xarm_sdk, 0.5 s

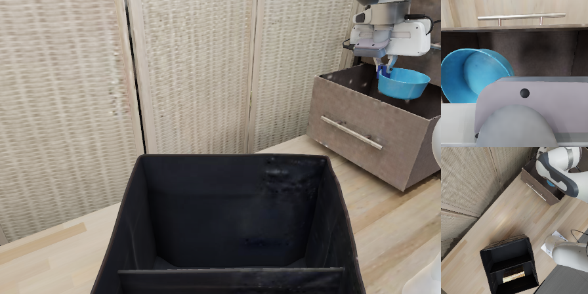R 416 -298 272, -18 1 -98, 98 -2 -18, 2. Camera -70 511 566, 72 -45 -52, -53 -85 0
arm.set_servo_cartesian([416.1, -298.2, 271.9, -169.5, -0.6, 88.6])
arm.set_gripper_position(17)

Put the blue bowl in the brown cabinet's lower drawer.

arm.set_servo_cartesian([415.4, -301.6, 194.7, -169.2, -0.2, 89.8])
arm.set_gripper_position(0)
